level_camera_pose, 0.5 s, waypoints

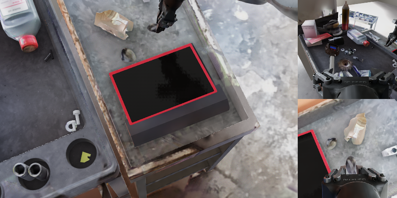R 25 995 545, -26 97 -4, 5 5 100, 27. L -462 691 130, 19 59 78, 98 -5 -20, 102. Camera 865, 0 95 32, 100 0 0
R506749386474597496505505600027 L385673283519559578598495480102

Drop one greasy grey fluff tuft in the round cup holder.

R478713365467594496497503600021
